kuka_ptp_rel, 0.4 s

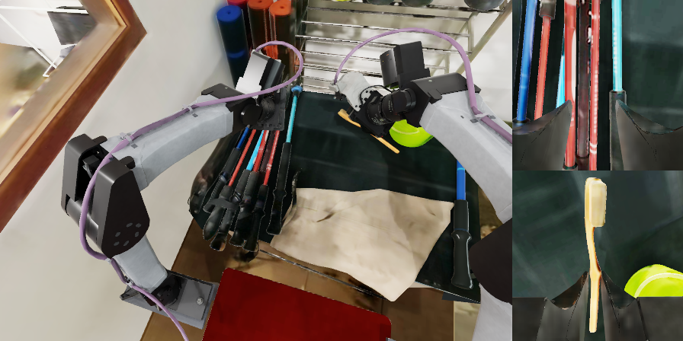R joints 23 130 118 -46 -9 -43, 502 -91 97, 41 35 -85, 88 -41 25, 12. L joints -21 111 88 -27 -12 -21, 467 152 114, 66 -3 -75, 4 -100 8, 43. Camera 84 22 644, 39 22 -89, 26 -96 -13

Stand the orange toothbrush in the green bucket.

R: PTP_REL {A1 -8.52, A2 -10.45, A3 -11.15, A4 16.69, A5 -4.93, A6 16.25}
R: GRIP(0.0)
L: GRIP(42.0)
